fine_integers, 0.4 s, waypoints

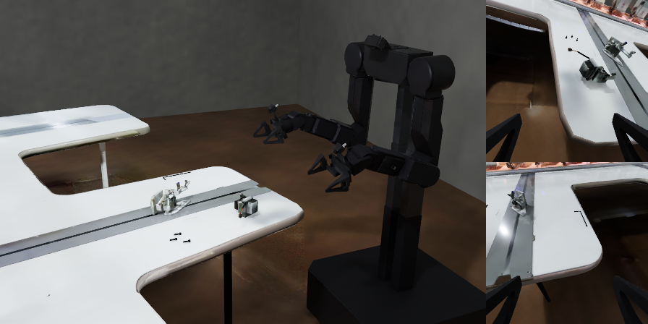R 555 -230 135, 93 0 -36, -1 -100 -3, 99. L 552 226 122, 93 0 -37, 12 -95 28, 99. Base. Camera 1413 1637 783, -36 -87 -34, -92 39 0
55534,-22987,13478,-25802,324,-17604,9888,55205,22572,12156,24460,3799,16507,9887,0,0,0

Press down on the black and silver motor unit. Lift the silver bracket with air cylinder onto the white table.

55542,-22993,13413,-25790,302,-17604,9888,55191,22585,12137,24449,3784,16528,9950,1959,-369,188
